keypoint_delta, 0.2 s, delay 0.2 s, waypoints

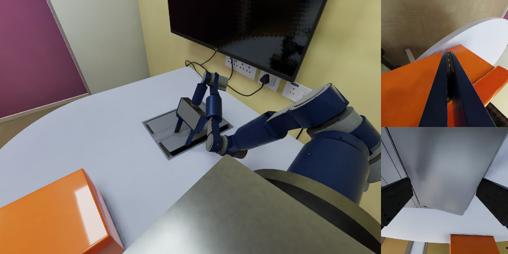R -41 633 604, -33 93 -17, 56 5 -82, 86. L -641 572 -32, -3 76 65, -49 -57 66, 0. Base. Head -45 42. Camera 671, 0 69 73, 100 0 0

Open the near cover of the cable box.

R509478491487483524474509529 L499500499502500501502501501 B500500501 E504500
